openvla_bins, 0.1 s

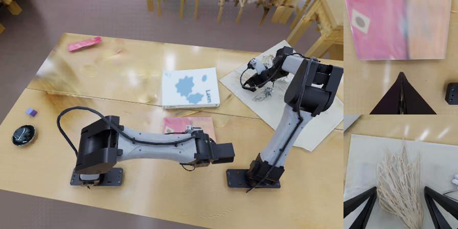R 415 -174 885, -31 7 95, 75 -59 29, 97. L 78 159 662, 1 21 98, 100 0 -1, 0. Camera 730, -1 -46 -89

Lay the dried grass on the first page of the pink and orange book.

128 127 128 128 128 128 240 128 128 128 128 128 128 0
